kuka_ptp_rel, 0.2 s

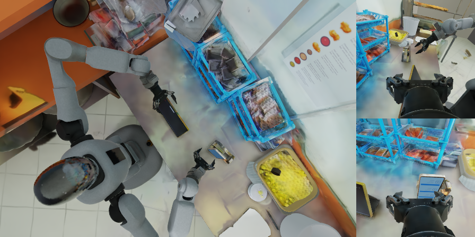R joints -44 10 -9 127 97 -34 34, 476 -278 140, 67 16 -72, 23 -97 0, 101. L joints 118 34 -64 -105 -90 7 44, 430 56 260, 3 -84 -55, -97 -15 17, 101. Camera 386 -86 1460, 4 7 -100, 83 -56 0

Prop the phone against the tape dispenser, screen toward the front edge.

END
